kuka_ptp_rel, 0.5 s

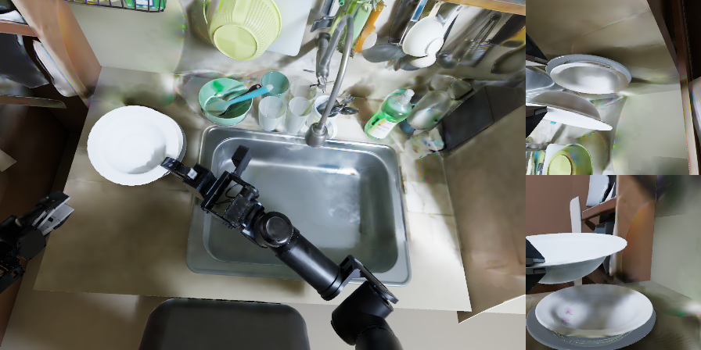R joints -25 -17 52 -98 -117 9 -21, 446 168 135, 46 86 -20, -5 -20 -98, 3. L joints 61 37 45 -127 143 28 13, 320 370 150, 86 -38 -35, 32 -13 94, 40. Camera 150 3 847, 38 -8 -92, 7 -99 12

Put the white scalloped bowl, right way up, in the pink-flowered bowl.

R: PTP_REL {A1 -15.91, A2 -0.21, A3 10.56, A4 11.10, A5 -15.42, A6 -3.84, A7 -5.14}
R: GRIP(0.0)
L: GRIP(39.9)
